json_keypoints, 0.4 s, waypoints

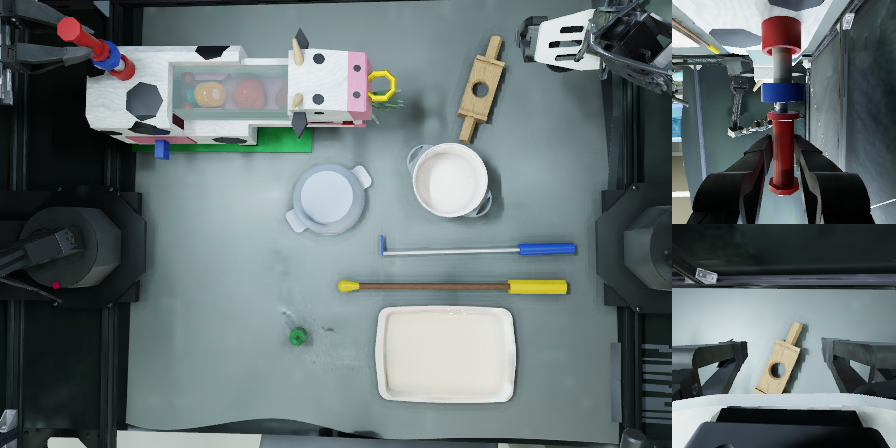R 286 -238 176, 50 26 -82, 11 -97 -23, 62. L 248 335 276, 2 -97 -25, 100 1 2, 17. Camera 9 3 859, 3 5 -100, 0 -100 -5
{"right": {"points": [225.8, -268.7, 274.5, 281.6, -198.2, 185.0, 290.8, -277.2, 166.0]}, "left": {"points": [245.5, 451.3, 306.6, 266.0, 335.5, 276.4, 229.2, 335.0, 275.9]}}

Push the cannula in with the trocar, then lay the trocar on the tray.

{"right": {"points": [225.7, -268.8, 274.5, 281.6, -198.3, 185.1, 290.8, -277.3, 166.0]}, "left": {"points": [244.8, 451.9, 287.8, 256.5, 336.3, 256.1, 236.5, 336.1, 256.0]}}
